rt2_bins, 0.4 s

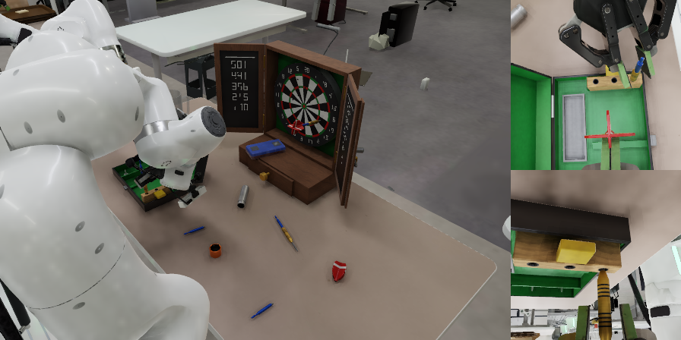R 257 128 89, -21 67 -71, -95 -30 0, 23. L 297 217 183, -4 -53 -84, -100 6 0, 2. Camera -81 -697 720, 54 61 -58, 75 -66 0

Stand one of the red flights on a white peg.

0 129 123 131 128 128 128 186 146 155 111 128 128 143 255
